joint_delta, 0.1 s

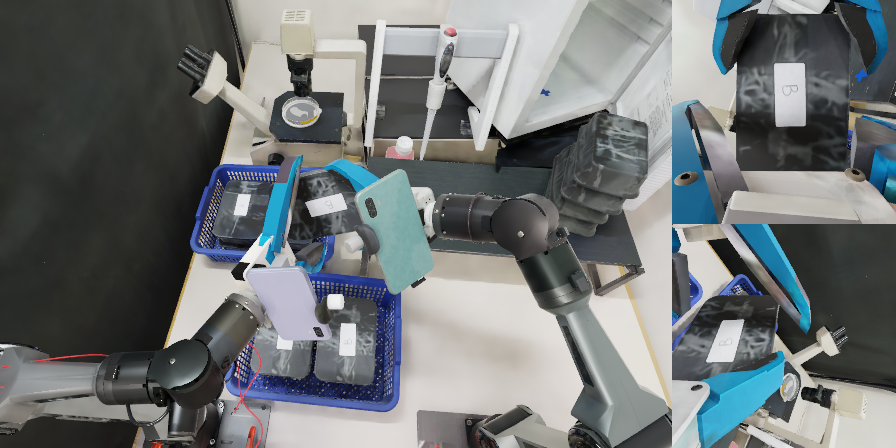R joints 28 75 -91 34 62 24, 302 18 373, 39 77 -50, 44 32 84, 120. L joints -83 53 -54 73 61 122, 272 76 376, 88 -43 -22, -38 -34 -86, 126. Camera -81 7 915, 53 3 -85, 6 -100 0

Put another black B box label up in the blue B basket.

R532499494507476461482 L496502510523495491501
